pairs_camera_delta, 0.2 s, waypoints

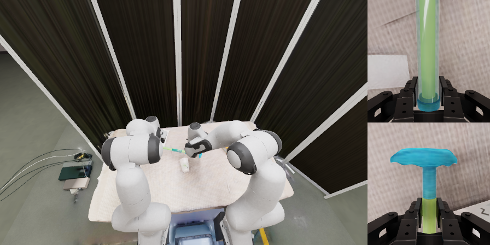R 71 236 1160, 0 66 75, -20 74 -64, 17. L -208 193 1196, 0 66 75, -20 74 -65, 26. Camera 1109, 0 -66 -75

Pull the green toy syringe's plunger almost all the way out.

R: position x=-29 y=-15 z=-10 rotation rx=-0.6 ry=-7.4 rz=-8.4 grip=-17 | L: position x=-35 y=+26 z=-47 rotation rx=+0.0 ry=-7.6 rz=-8.4 grip=-25
